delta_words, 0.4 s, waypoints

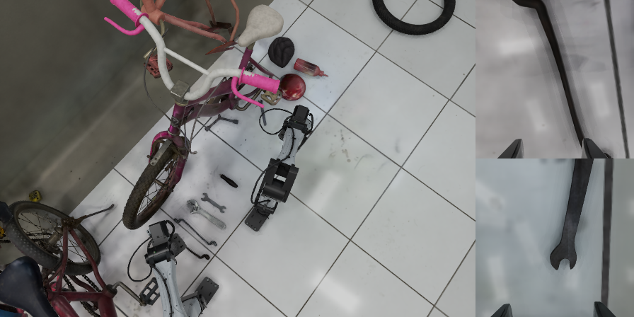R 214 1344 401, 11 99 11, 77 -2 -63, 41. L -259 1301 -35, -4 100 6, 78 -1 62, 30. Camera 1420, -1 97 23, 100 1 0

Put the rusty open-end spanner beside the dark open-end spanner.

R right 36 up 5 away 26 tipaway 1 cw 9 tipright 1 close 1 L right 0
